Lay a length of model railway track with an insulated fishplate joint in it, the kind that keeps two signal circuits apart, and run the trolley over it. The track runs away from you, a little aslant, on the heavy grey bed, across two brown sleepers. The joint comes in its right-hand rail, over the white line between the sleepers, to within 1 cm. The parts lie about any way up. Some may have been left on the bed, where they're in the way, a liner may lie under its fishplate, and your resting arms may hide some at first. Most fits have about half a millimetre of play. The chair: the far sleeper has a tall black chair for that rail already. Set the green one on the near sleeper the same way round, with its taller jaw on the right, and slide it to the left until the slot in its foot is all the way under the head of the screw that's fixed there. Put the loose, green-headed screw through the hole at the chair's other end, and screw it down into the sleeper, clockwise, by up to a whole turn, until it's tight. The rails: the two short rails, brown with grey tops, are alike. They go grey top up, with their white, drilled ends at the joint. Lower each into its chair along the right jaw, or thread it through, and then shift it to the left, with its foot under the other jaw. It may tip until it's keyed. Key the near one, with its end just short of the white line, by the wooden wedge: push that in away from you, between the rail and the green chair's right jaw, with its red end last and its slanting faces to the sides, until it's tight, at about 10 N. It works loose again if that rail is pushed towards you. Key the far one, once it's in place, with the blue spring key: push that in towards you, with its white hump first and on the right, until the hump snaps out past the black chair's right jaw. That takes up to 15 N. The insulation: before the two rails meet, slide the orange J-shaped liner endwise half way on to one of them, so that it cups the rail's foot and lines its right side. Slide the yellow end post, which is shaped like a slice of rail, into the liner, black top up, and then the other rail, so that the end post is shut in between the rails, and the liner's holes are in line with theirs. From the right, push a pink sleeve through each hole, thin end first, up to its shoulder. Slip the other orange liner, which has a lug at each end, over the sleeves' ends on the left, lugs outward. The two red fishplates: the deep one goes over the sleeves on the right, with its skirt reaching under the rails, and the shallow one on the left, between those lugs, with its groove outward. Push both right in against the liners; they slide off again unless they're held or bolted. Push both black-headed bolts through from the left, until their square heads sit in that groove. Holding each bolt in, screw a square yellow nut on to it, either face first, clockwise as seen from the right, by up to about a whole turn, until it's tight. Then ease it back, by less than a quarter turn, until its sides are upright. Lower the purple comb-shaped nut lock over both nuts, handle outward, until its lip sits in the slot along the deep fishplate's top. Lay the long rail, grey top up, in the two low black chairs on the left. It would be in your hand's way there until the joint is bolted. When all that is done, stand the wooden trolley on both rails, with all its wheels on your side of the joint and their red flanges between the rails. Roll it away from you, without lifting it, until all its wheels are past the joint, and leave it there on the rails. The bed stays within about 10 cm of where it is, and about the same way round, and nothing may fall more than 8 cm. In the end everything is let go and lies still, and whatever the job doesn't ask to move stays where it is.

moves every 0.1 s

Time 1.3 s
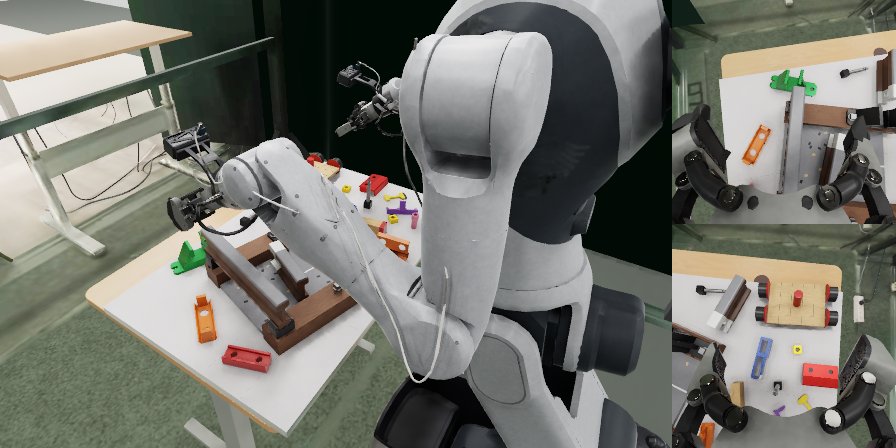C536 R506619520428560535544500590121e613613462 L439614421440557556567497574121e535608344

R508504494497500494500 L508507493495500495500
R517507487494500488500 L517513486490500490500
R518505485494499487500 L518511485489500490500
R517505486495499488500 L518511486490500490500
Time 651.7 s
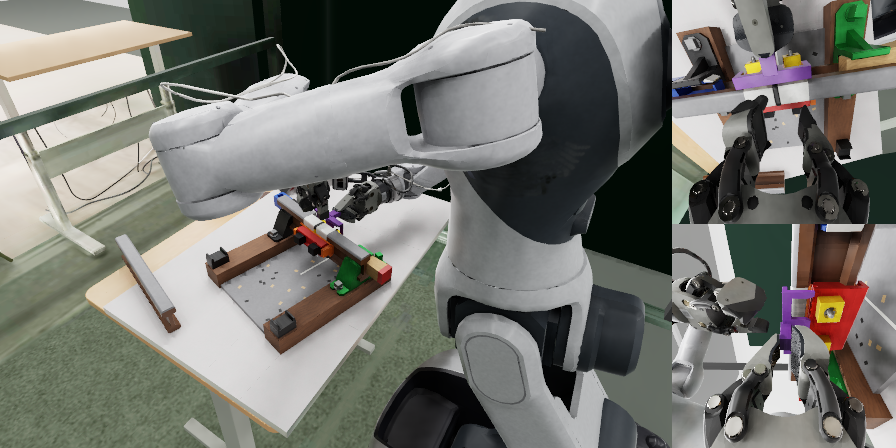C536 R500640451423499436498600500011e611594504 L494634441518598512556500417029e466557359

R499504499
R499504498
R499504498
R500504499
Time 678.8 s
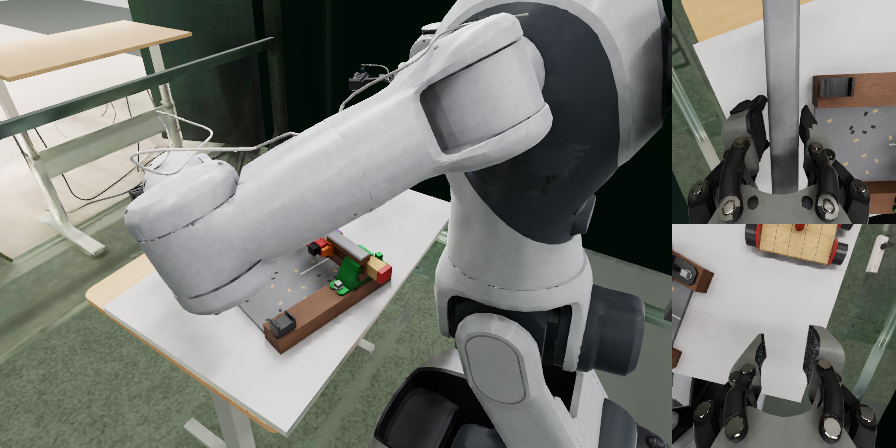C536 R525622518453587516532500595040e632556519 L425643418468587538576499565031e472559326

L530486497
L530488497
L530492496501500501490
L531495496
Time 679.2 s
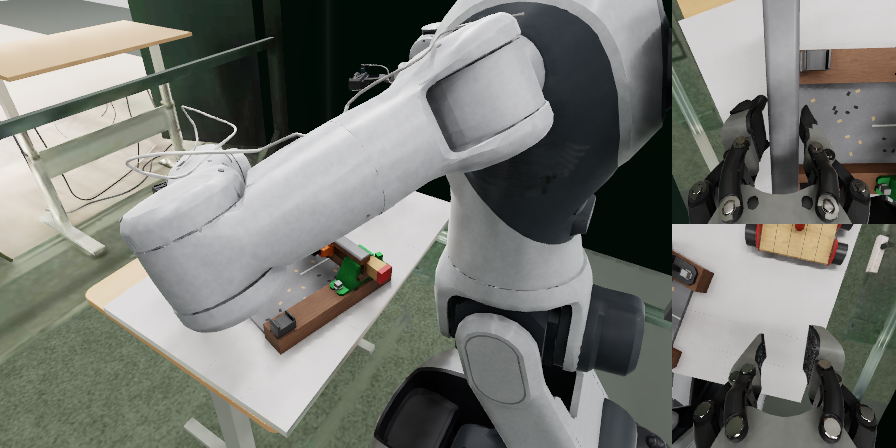C536 R525622518453587516532500595040e632556519 L438640416468587537575500566031e475557320

L530496497501500501490
L517496499
L513496500
L512496499
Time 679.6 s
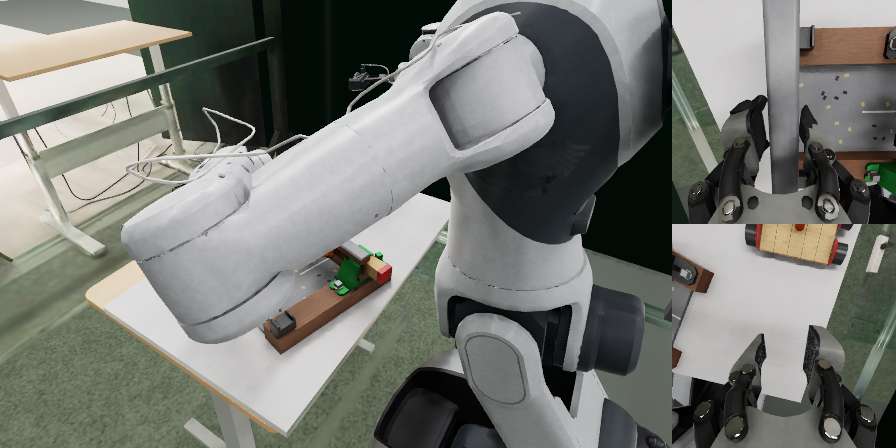C536 R525622518453587516532500595040e632556519 L447640414467587537575500567031e476556317

L513497499
L510497500
L507497501
L506497501501499501490
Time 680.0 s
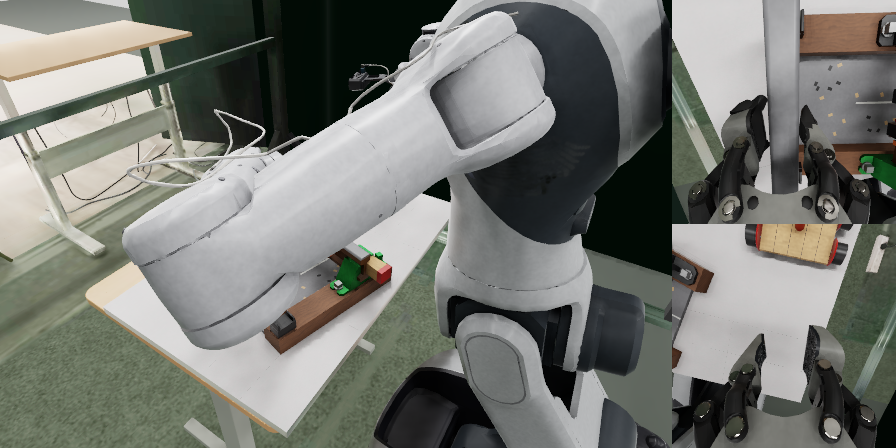C536 R525622518453587516532500595040e632556519 L452640413468587537574499567031e477556315

L504497501
L505497501
L505497501
L503497501
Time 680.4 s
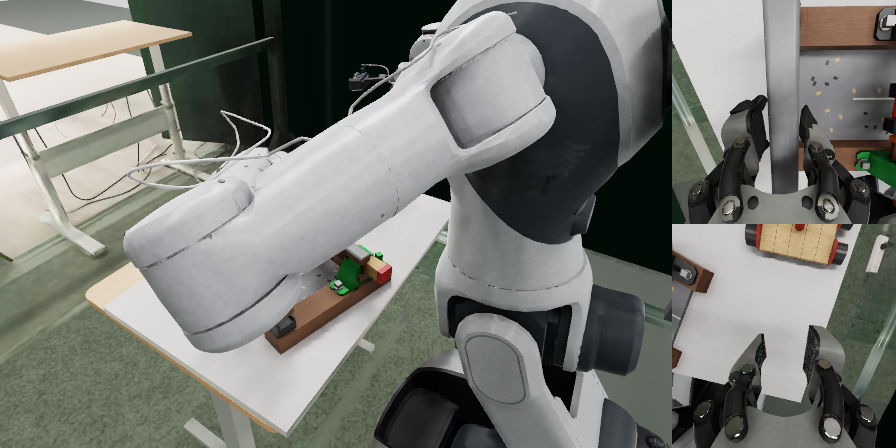C536 R525622518453587516532500595040e632556519 L455640412468587537574499567031e478556315

L500497502
L497497502
L497497503
L497497503
L497497503
L497497503
L497497503
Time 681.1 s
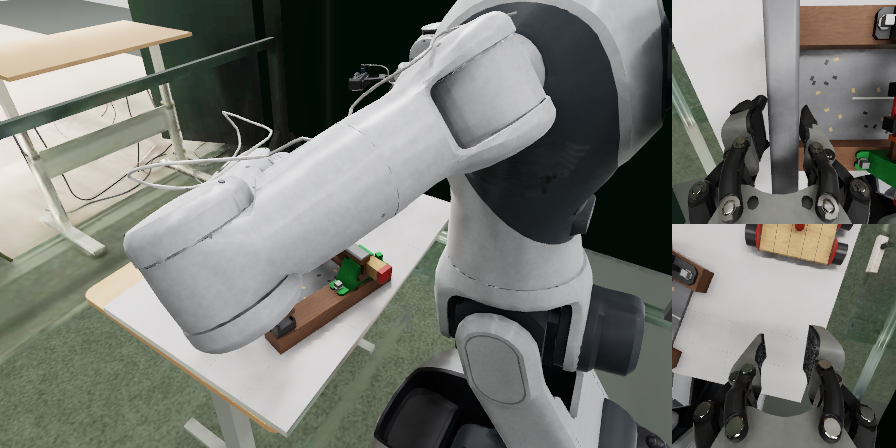C536 R525622518453587516532500595040e632556519 L455640412467587537574499567031e478556315

L498497502
L498498502
L499498501
L499498501
L499498501
L498499501
L498499501
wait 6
L500504501
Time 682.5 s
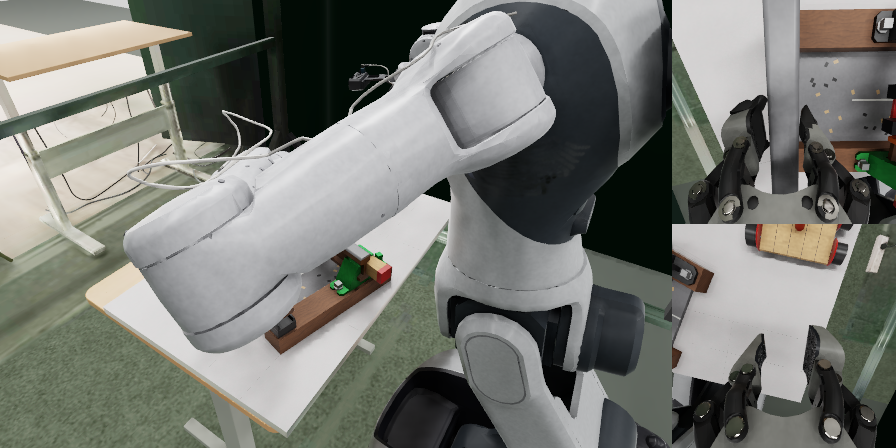C536 R525622518453587516532500595040e632556519 L454640413466586537574500567031e478556315

L501507501
L503510500
L503508499
L502507499
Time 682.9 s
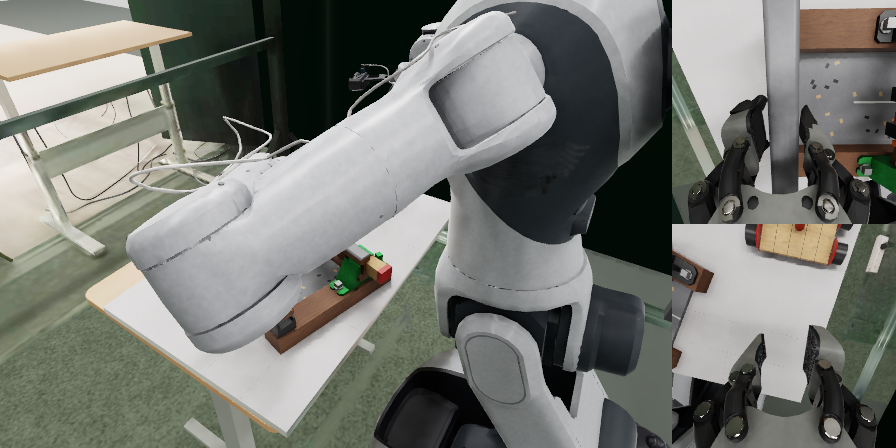C536 R525622518453587516532500595040e632556519 L454642413466586538574500567031e478557316

L502508499
L503509499499501500490
L503508499
L503505500
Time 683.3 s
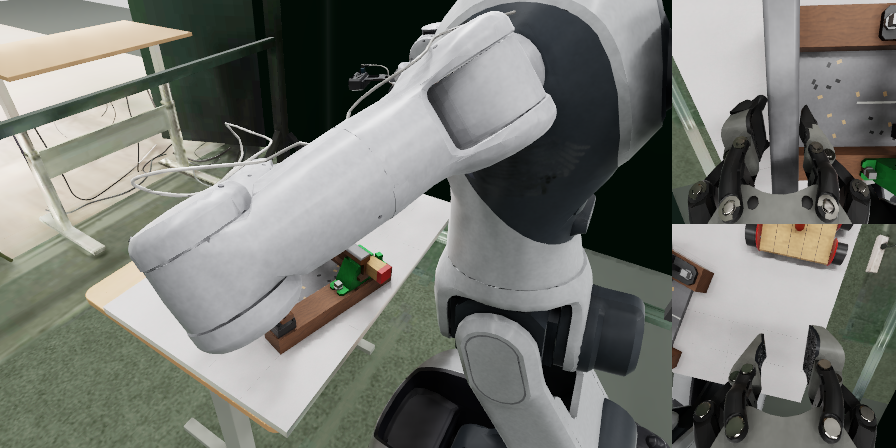C536 R525622518453587516532500595040e632556519 L454644413466586538574500567031e477558316

L502503499
L502502499
L502502499
L502502499
L502502499
L502502499
L501502499
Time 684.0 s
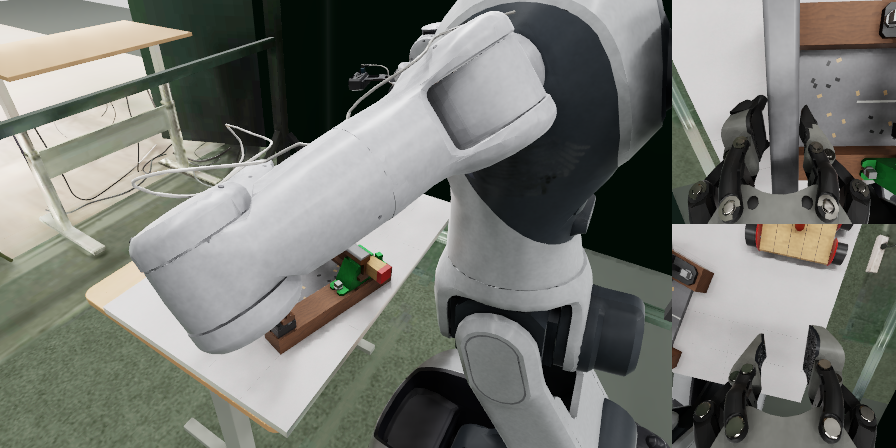C536 R525622518453587516532500595040e632556519 L455645413466586537575500567031e477559316

hold
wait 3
L500503500
L500506500
L500505499
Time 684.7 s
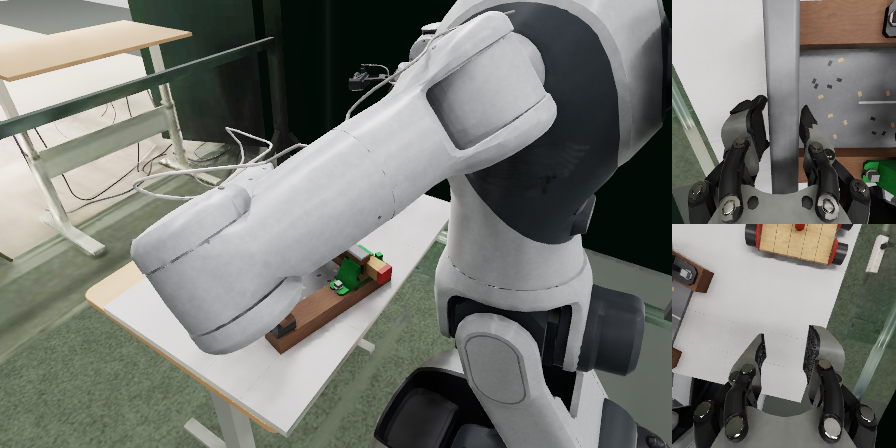C536 R525622518453587516532500595040e632556519 L455646413466586537574500567031e477559317

L501505500
L500506500
L501506500
L501503500
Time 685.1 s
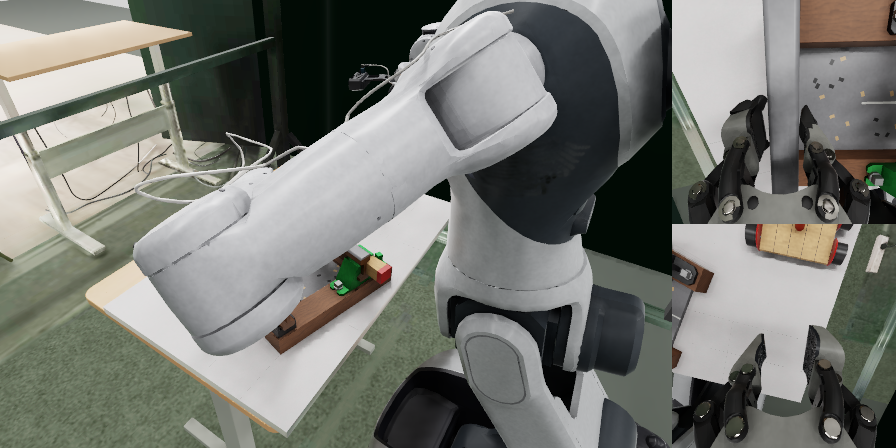C536 R525622518453587516532500595040e632556519 L455648413466586537575500567031e478560317

hold
L500501500500500500514
L500501500500500500510
L501501499500500499508
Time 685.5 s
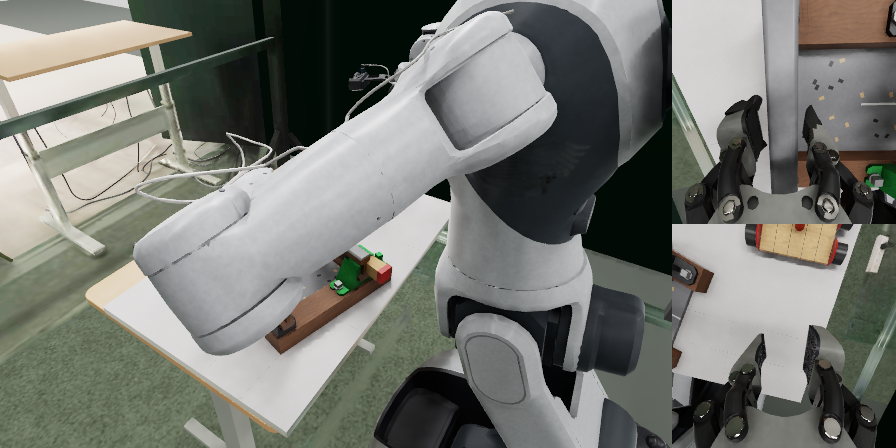C536 R525622518453587516532500595040e632556519 L455648414466586538575500567039e477560317

L501501498
hold
hold
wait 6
R489508506500495500500 L501496499
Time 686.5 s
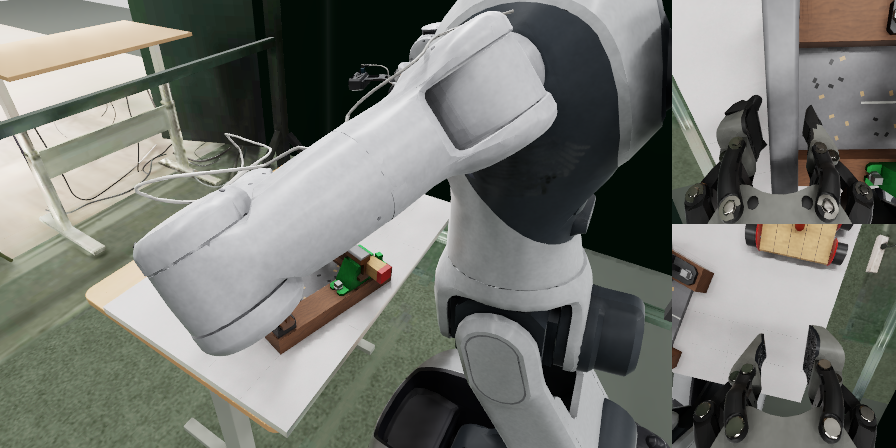C536 R524623518452587515530500595040e631558519 L455648413467587537575500567039e478560317

R478516512500491500500 L503492497
R474519515500491500500 L504490497
R473519514499491500500 L503485494
R473519514499490500500 L502480491
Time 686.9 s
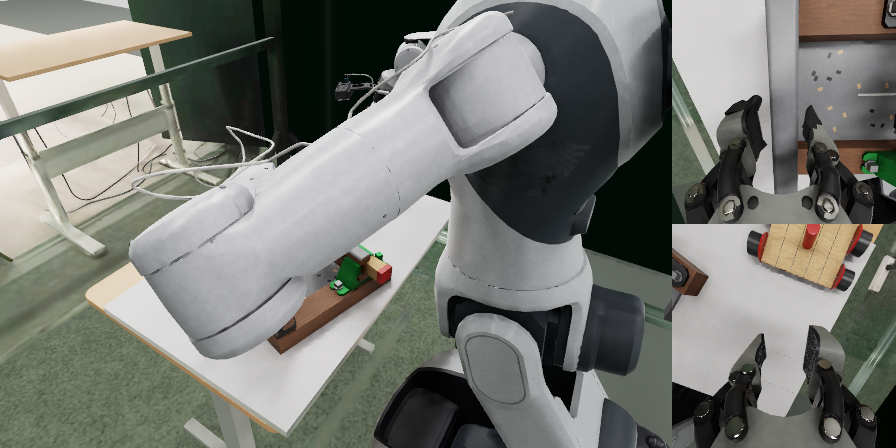C536 R515630524451587508515500599040e624566519 L456644410467587537575500567039e479557314

R473519514500490501500 L501478491
R473518515500491501500 L491478488
R472519515499491500500 L480479483
R472518515499491500500 L473479481
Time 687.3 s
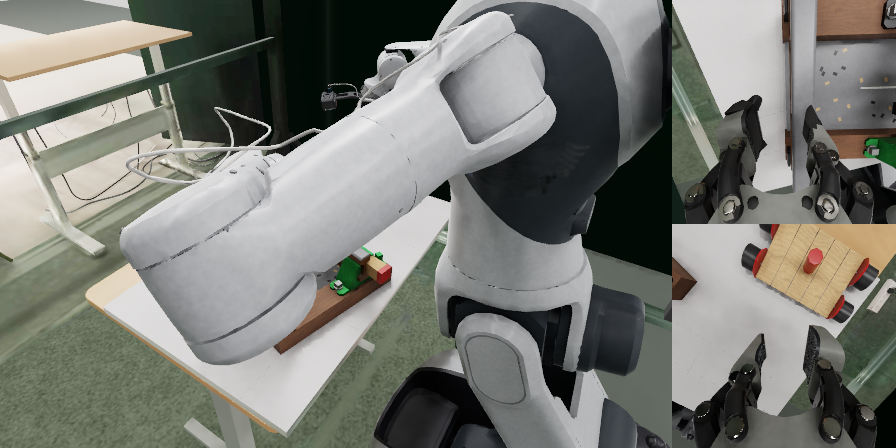C536 R505639530451587500499500600040e613573519 L452636404468587538575499566039e482550308

R472518514500491501500 L474480480
R472517514500491501500 L474480480
R474516512500491500500 L475482482
R482509509500495501500 L483488489
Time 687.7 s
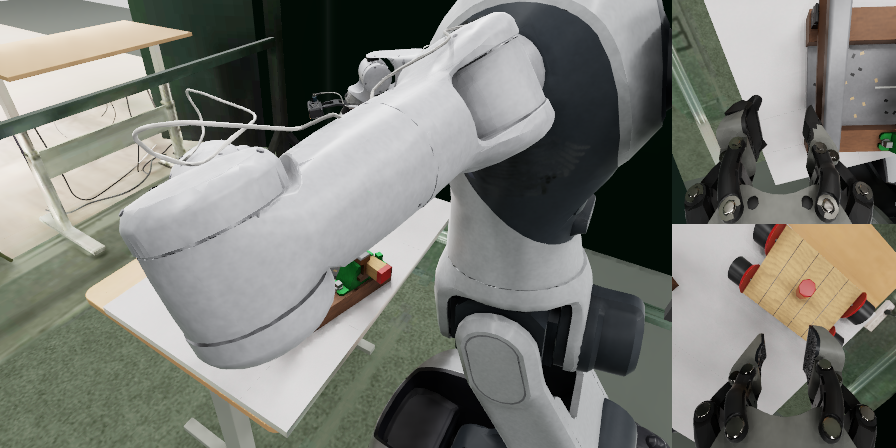C536 R495645536451587493486500599040e600577518 L443629397467587537575500566039e485544303

R485508507500496501500 L486490491
R487509507500495500500 L488491491
R487508506500496500500 L486490491
R488505506500497500500 L490492493
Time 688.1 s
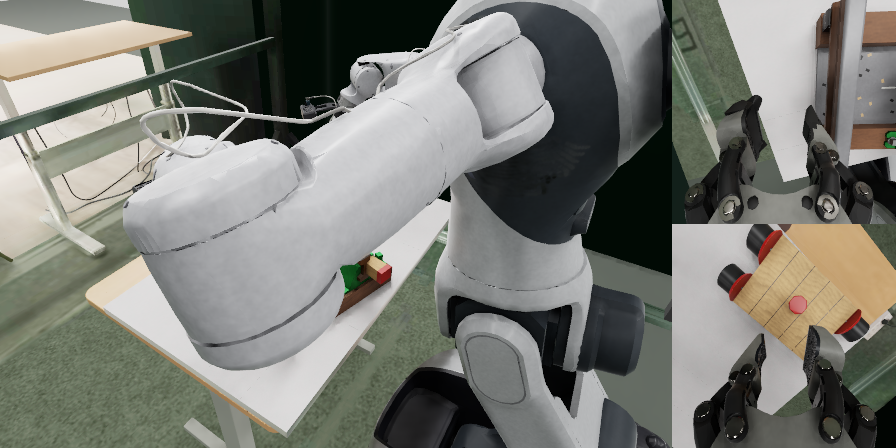C536 R490649538451587490480500598040e593578517 L439626393467587537575500566039e487542301

R490505504500497500500 L491493494
R492503503 L493495496
R494503503500498500500 L494495497
R494503503 L494495497
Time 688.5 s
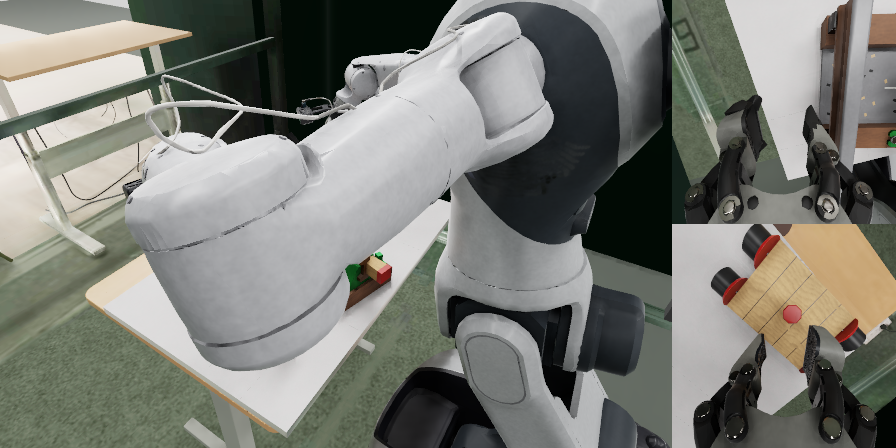C536 R488651540452587488476500597040e588578516 L436624391467587537575500566039e487540300

R493503503500498501500 L494495496500499501500
R493503502 L494495496
R496502502 L496496498
R498500501 L498498500
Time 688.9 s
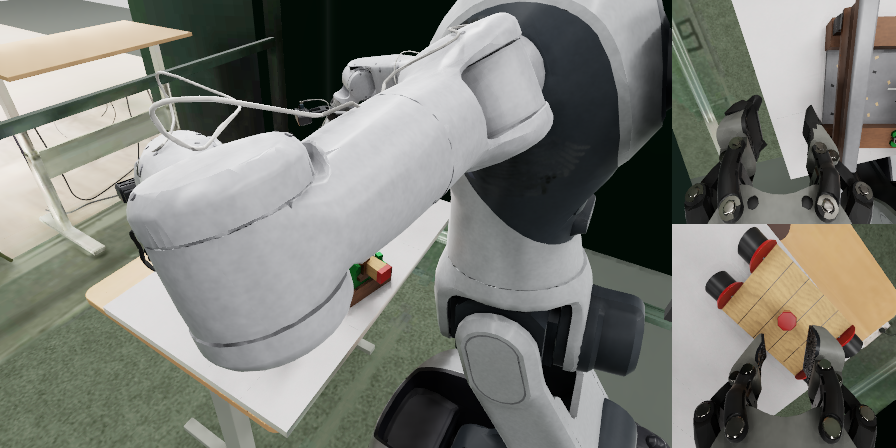C536 R486652541451586487475500597040e585578515 L435623390466587537574500567039e488540300

hold
hold
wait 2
R495505499500499500500
R492511498
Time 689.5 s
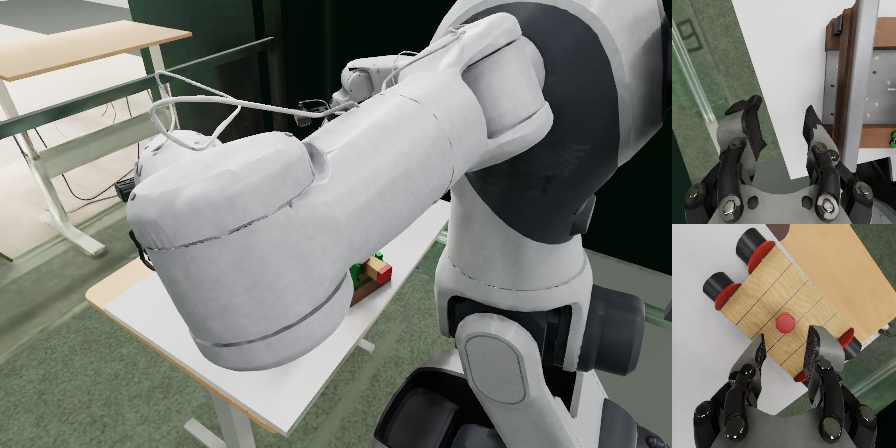C536 R485653541451586487474500597040e583578514 L434623390466586537574500567039e488540300

R492511497
R493509497
R496505499
R497504499
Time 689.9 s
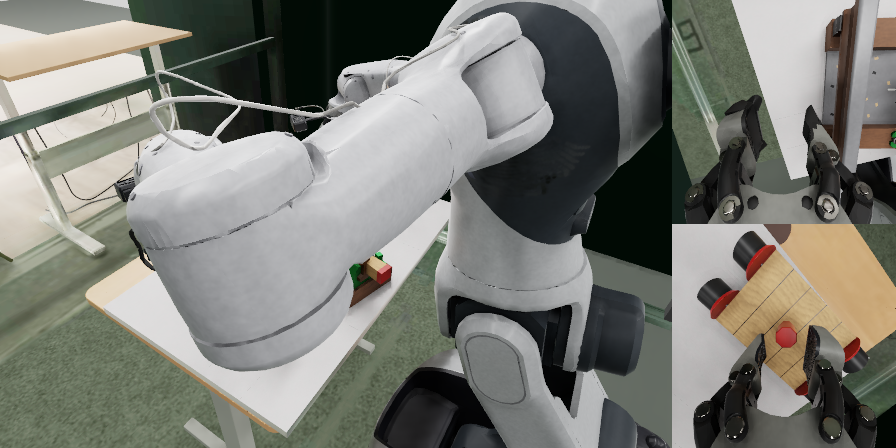C536 R483657540451586487474500597040e579579513 L434623390466586537574500567039e488540300

R497505499
R496506498
R496506498
R496506499
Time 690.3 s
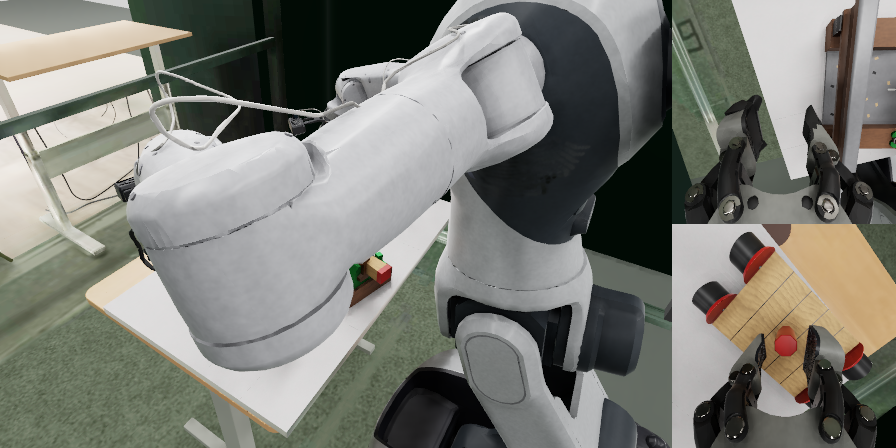C536 R481659540451586487474500597040e577579511 L434623390466586537574500567039e488540300

R498504499
hold
hold
R500500500500500499460
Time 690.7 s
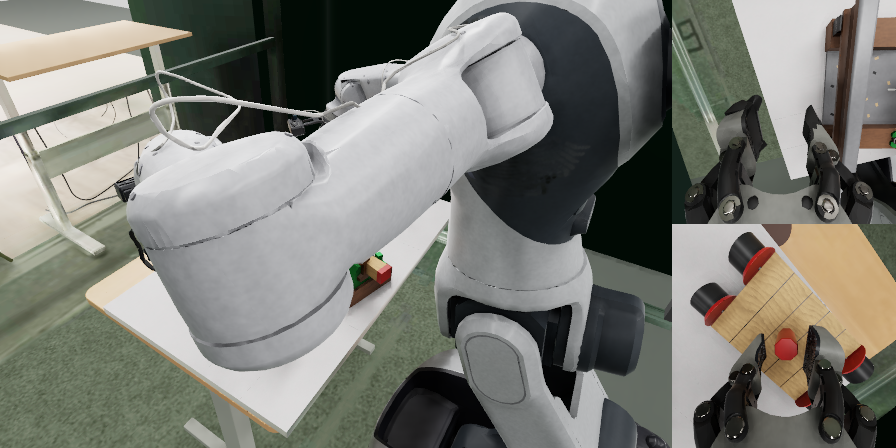C536 R481660540452587487474500597034e576579511 L434623390466586537574500567039e488540300

R500500500500500499460
R499499500500500500473
R499499500500500500479
R500500500500500500479
R500499500500500500479
R500500500
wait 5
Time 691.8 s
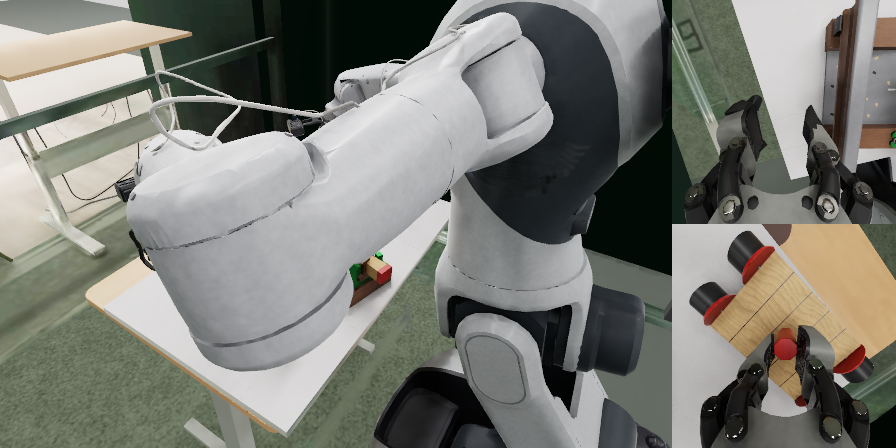C536 R481660540452587487474500597022e576579511 L434623390466586537574500567039e488540300

R501488499
R503477498
R512480492500508502490
R523492487500515501490
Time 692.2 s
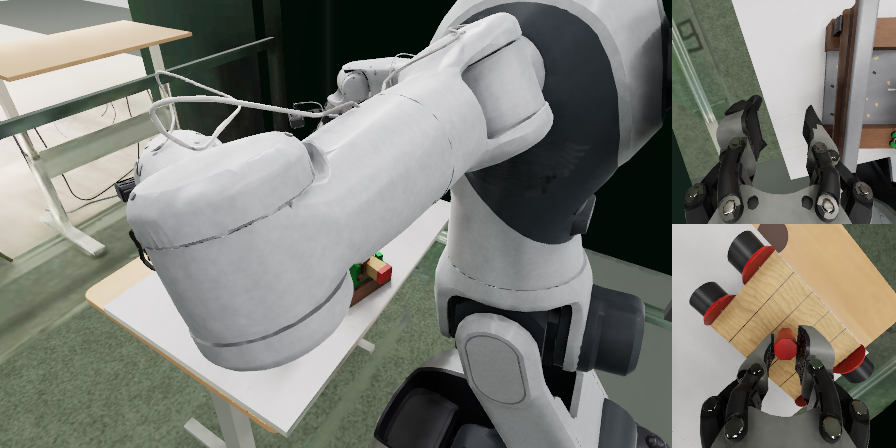C536 R483653537451587492483499599022e585579514 L434623390466586537574500567039e488540300

R534502479499515499490
R533502479500515500490
R532500479500515501490
R533501478499516500490
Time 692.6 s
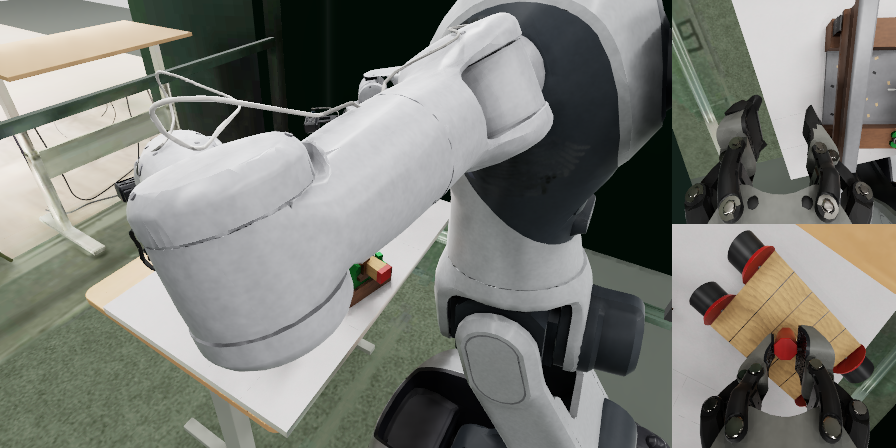C536 R496654529450587504508500600022e603582515 L434623390466586537574500567039e488540300

R533501479499516500490
R531501478500515500490
R528500480500514500490
R524500483500511500490
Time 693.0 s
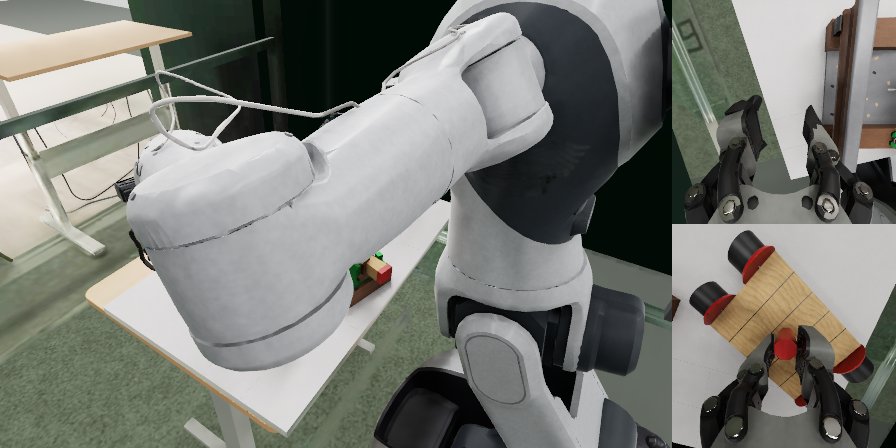C536 R508655521453587515530500595022e613582514 L434623390466586537574500567039e488540300

R519499487500509500490e514494501
R511499493500505500490
R508499494500504500490
R508498496500506501490
